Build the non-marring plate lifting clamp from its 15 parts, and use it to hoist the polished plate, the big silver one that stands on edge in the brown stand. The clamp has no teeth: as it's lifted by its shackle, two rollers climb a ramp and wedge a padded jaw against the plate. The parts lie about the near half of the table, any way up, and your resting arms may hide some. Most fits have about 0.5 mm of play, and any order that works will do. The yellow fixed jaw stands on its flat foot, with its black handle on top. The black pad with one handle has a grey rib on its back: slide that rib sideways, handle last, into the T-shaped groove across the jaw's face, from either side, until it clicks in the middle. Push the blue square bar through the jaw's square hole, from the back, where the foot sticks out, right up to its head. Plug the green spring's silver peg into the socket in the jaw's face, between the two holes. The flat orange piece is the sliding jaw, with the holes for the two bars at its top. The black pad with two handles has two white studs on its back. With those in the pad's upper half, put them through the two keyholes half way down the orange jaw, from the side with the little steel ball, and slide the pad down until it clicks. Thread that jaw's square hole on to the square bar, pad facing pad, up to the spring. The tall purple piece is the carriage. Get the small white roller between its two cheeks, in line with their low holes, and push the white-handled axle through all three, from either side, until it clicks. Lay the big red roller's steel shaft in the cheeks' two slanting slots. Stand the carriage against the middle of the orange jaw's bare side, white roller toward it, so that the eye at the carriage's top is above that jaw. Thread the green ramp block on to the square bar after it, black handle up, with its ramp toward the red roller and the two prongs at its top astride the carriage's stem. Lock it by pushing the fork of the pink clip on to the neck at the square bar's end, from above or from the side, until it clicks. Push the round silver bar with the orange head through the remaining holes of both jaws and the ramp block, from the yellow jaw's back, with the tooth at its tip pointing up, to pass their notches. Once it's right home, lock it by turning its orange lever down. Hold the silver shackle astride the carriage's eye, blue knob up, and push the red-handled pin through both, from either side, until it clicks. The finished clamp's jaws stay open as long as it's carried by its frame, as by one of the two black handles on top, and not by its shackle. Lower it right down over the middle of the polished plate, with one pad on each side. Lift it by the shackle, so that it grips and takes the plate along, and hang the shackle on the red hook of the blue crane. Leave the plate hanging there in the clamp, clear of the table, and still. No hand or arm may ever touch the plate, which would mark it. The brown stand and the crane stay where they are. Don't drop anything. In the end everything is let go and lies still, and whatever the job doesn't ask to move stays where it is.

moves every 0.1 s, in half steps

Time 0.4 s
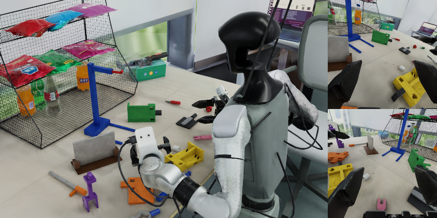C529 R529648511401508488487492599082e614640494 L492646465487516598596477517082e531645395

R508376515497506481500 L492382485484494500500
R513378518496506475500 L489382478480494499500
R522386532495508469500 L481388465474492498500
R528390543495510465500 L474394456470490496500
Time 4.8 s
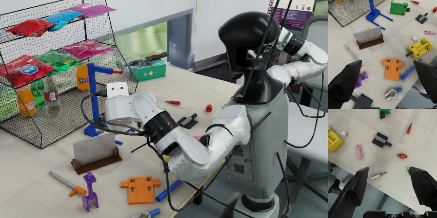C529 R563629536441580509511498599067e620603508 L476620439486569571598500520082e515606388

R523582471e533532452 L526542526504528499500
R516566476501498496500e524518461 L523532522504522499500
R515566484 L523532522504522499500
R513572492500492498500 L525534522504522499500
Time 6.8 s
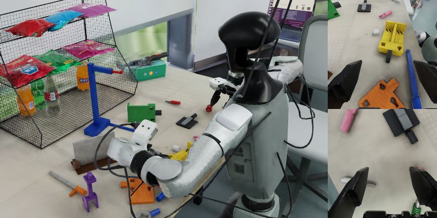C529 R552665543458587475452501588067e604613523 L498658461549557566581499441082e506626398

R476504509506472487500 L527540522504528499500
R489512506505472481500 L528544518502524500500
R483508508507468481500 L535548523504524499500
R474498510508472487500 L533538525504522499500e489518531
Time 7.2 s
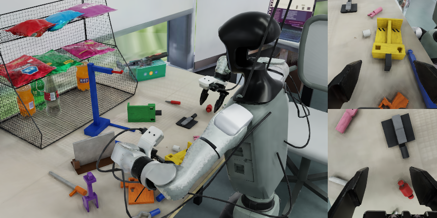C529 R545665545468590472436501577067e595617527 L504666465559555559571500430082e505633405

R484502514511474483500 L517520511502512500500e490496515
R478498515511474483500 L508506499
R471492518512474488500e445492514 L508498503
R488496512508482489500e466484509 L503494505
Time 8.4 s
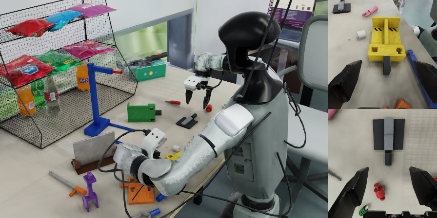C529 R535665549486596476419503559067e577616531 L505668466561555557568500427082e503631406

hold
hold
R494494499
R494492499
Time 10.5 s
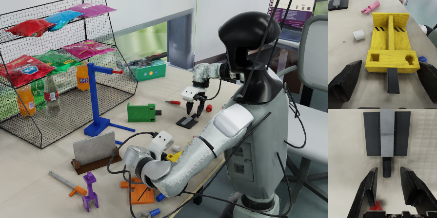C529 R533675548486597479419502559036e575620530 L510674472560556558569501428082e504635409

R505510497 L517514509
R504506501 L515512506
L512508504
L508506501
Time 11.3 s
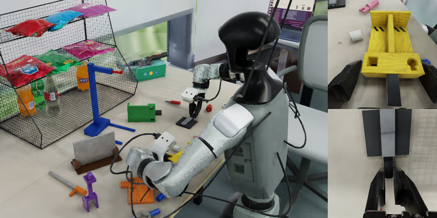C529 R533676549486597478419502559014e574620530 L512675473560556557569501428082e504636410

R502502498500500500487
R500502498500500500487
hold
hold
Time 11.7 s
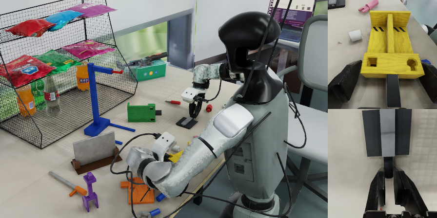C529 R533676548486597478419502559014e575620530 L512675473560556557569501427082e504636410

L502500500500500500460
L502500500500500500460
L500500500500500500460
L500500500500500500460
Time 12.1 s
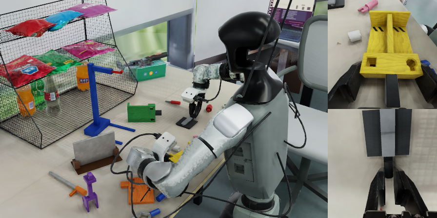C529 R533676548486597478419502559014e575620530 L513675473560556557569500427070e504636410

L500500500500500500460
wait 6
L497478504500496500490
L497456506500492500490
L491446519502476498490
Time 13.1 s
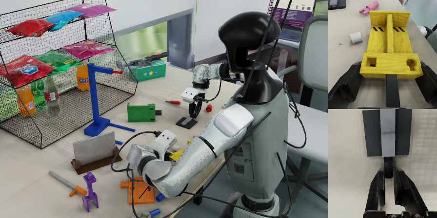C529 R533676548486597478419502559014e575620530 L512672473558557558571500430070e504634408

L485450532504462499490
L485460536504454499490
L485466536504454499490
L483470536504454501490
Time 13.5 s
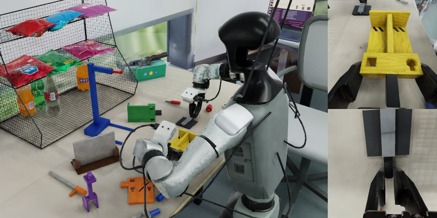C529 R533676548486597478419502559014e575620530 L510666478541556572587500450070e504632405

L483474536504452501490
L481478532502452500490
L481482532502452500490
L481484532502454500490
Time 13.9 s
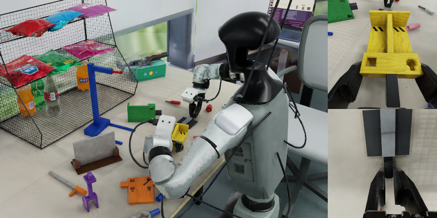C529 R533676548486597478419502559014e575620530 L507664484518556581597501478070e505633404

L485486532502454500490
L483490532502454500490
L483494530502454500490
R502478498 L483500530502454500490
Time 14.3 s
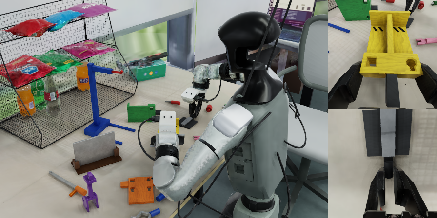C529 R533676548486597478419502559014e575619530 L505663490495555583600501505070e506638408

R500456498e509466505 L484502528502454502490e524552540
R489458482498510512490e525466506 L482504528502452502490e529554547
R473472466494520523490 L482504528502452502490
R466486446493530521490 L478508527501452504490
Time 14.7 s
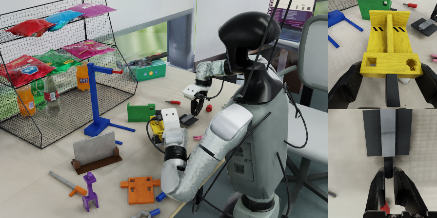C529 R533672545480596478424499565014e579615531 L503664495471554579594501533070e512647416

R452482440493534517490 L480516525500454502490
R457480447497536504490 L482524524500456502490
R466486455499532494490 L485526522499462504490
R472486468501524492490 L487520518499468504490
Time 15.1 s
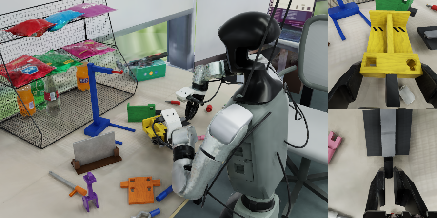C529 R527671535476595481439500579014e579615531 L501668500452554569583502556070e518653424

R476488474501514494490 L492508511501482504490
R480490483503510496490 L497502504502492502490
R478490487502506498490 L502496502
R479490489502504498490 L502496502
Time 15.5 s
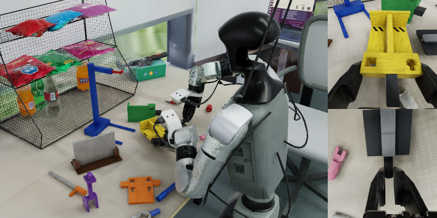C529 R524671532479596482444503583014e575615531 L500669500448554566579503561070e519654426

R477490491 L504494503
R479490491502502500490 L504494503
R479488493504504501490 L504496503
R481488495 L504496503
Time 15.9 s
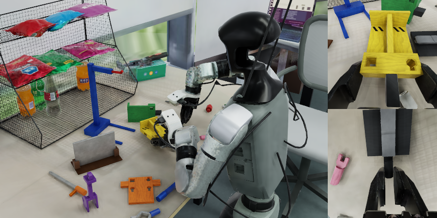C529 R523671530481597483446504584014e572616531 L500669500447554566579503561070e519654426

R484488498 L502496502
R488488500
R488488502
R486488500
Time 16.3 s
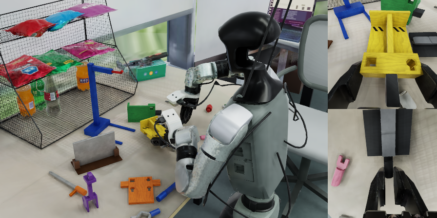C529 R522671529481597484447504584014e571616531 L500669500448553567580503561070e520654426

R486488500
R490490501
R494494501
R494496501
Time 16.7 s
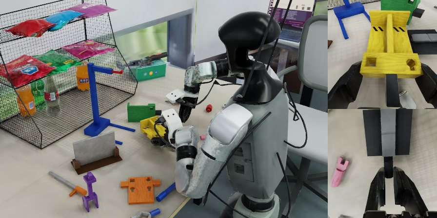C529 R521670529480597484446503584014e571616531 L500669500448553567580503561070e520654426

R496496501
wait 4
R500504498498502500490
R503508494496502499490
R503512492494504499490
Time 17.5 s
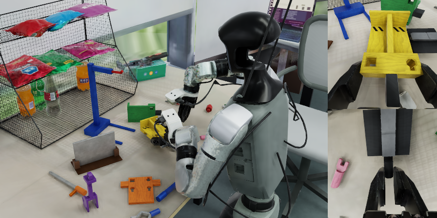C529 R521669529479596484446503584014e571616531 L500669500447553567580503561070e519654426

R505514491494504499490
R501510490
R499506492
R499504494
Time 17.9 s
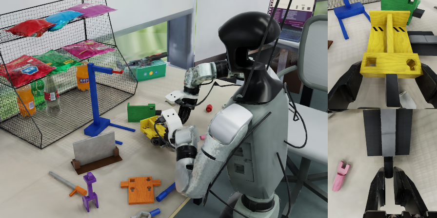C529 R520671528479596482448504585014e571617530 L500669500447553567580503561070e519654426

R503504496
R502502498
R502502498
R502502498
hold
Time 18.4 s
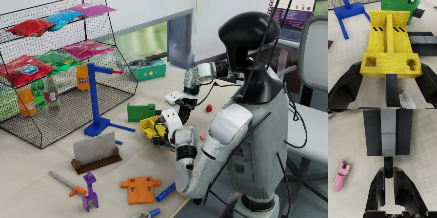C529 R520671528479596482448504585014e571617530 L500669500447553567580503561070e519654426

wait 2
R500504498
R501504496498500500490
R499504494
R497502495
R493500495
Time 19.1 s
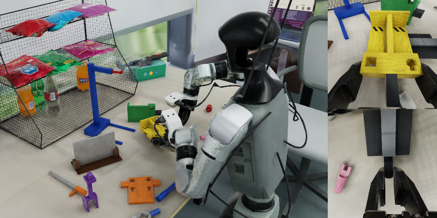C529 R520671527479596481447505585014e570617530 L500669500447553566579503561070e519654426

R492498497
R492498499
R490498497
R486498496
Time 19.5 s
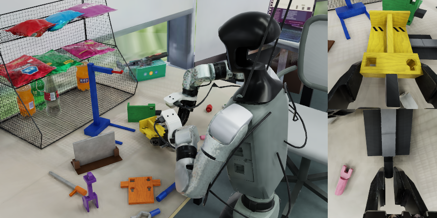C529 R519672526480596481448506585014e569618530 L499669500446553566579503562070e519654426

R483496493
R483496493 L506502503
R481496491 L508502503
R479496489 L509500505
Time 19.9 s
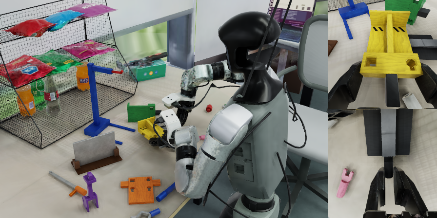C529 R518672525481596481449507586014e567618530 L498669499445553565578505563070e519654426

R477494489501496504490 L509500505
R475494488501494506490 L511498508502506498490
R474492486499494506490 L513498508503506496490
R472492486499494506490 L515496508503506496490
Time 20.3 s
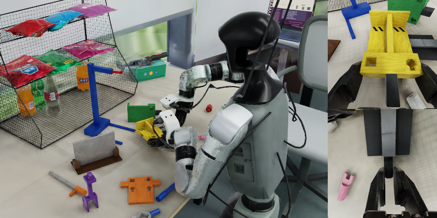C529 R517672524481596481450507586014e565618529 L497669499443553563577507564070e519653426

R470490483499494506490 L517496511503506494490
R470490483501494506490 L520496513503508494490
R470490485501494508490 L522496513505510495490
R470490483501492508490 L526496516505510493490
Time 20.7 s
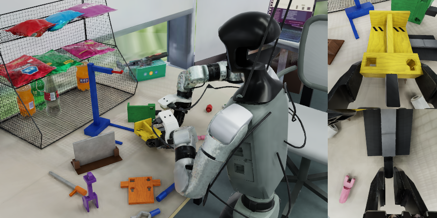C529 R515672523482597481451508587014e563619528 L496669498441553561575508565070e519653426

R500500500500500500490 L528496516507512493490
R500500500 L530496519507512493490
R497498495 L528496518507512493490
R493498495 L510500503
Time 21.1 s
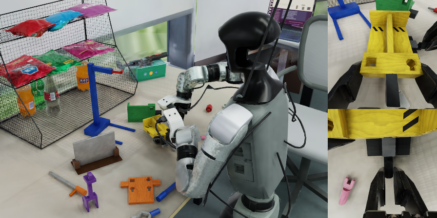C529 R515673523482597481451507587014e563619528 L502668502450553569581501558070e520654427

R496496501 L485502492495494503490
R496496501 L487502492497494504490
R498496502 L491502495
R498496502 L496502497
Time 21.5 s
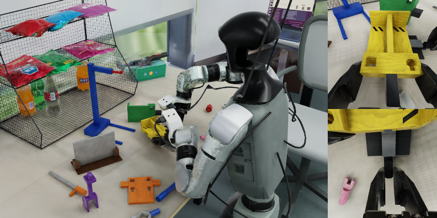C529 R515672523482597482451507587014e563619528 L501669501448553567580503560070e519654426

hold
hold
hold
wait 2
R501504504499496506490
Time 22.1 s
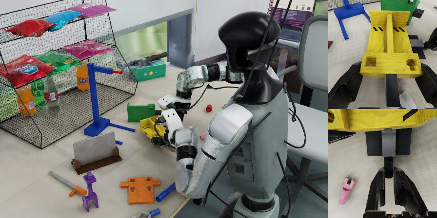C529 R515672523481596482451507587014e563619528 L500669501447553567580503560070e519654426

R503506509501494510490
R514506512501494510490
R520502515499496506490
R524500516
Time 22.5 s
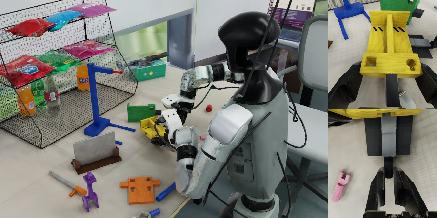C529 R518673526478596481448505586014e568619530 L500669501447553567580503560070e520654426

R522502513
R519502509
R512502504
R508498501
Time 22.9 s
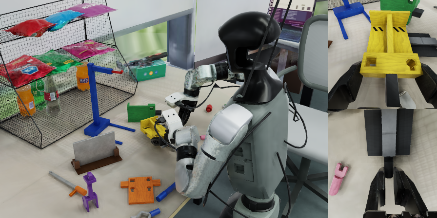C529 R520673528477595481448504585014e571618530 L500669501448553567580503560070e520654426

R510496501
R508492501
R503492496
R499494494
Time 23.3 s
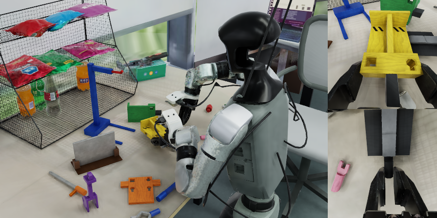C529 R521671528477595481448505585014e572617530 L500669501448553567580503560070e520654426

R495496495
R497498495
R499500496
hold
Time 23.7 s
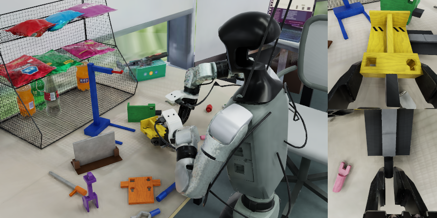C529 R520670528477595481448504585014e571617530 L500669501448553567580503560070e520654426

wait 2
R505506497
R507510497499500496490
R505508497
R502506498
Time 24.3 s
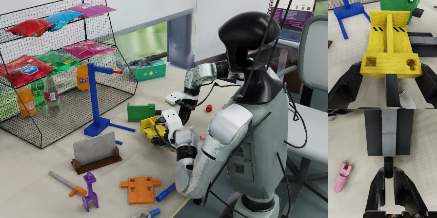C529 R521671527478596480448506585014e571617530 L500669501448553567580503560070e520654426

R500504498
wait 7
R500500502
R499500504502498502490
R499500504
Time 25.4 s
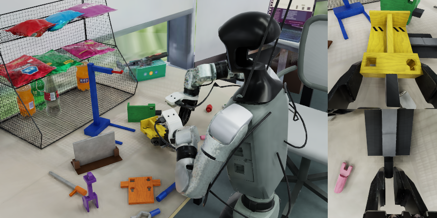C529 R520672527479596480447506585014e571617530 L500669501448553567580503560070e520654426

R497500504
hold
R500500500
R498500498
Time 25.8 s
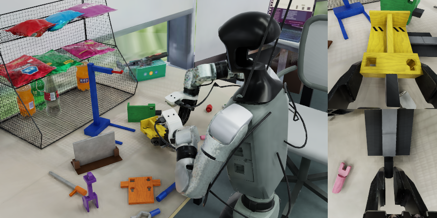C529 R520671527478596480447505585014e571617530 L500669501448553567580503560070e520654426

hold
R495500495
R494500497
R492498497
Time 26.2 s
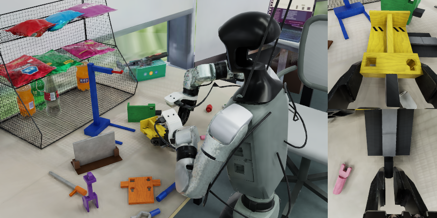C529 R519671527478596480447506585014e570618530 L500669500447553566579503561070e519654426

R494498497
R493498495
R493498495
R493498495
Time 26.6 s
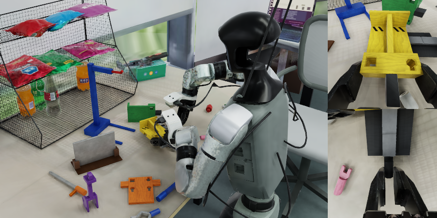C529 R519671526479596480448506585014e569618530 L500669500446553566579504561070e519654426

R495498495
R495498495 L504498503
R495498495 L504498503
R497498495
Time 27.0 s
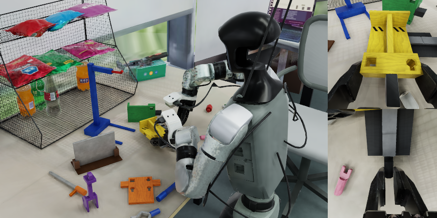C529 R519671526479596480448506585014e569618530 L500669500446553566579504561070e519654426

R496498497
R496498497
R496498497
hold
hold
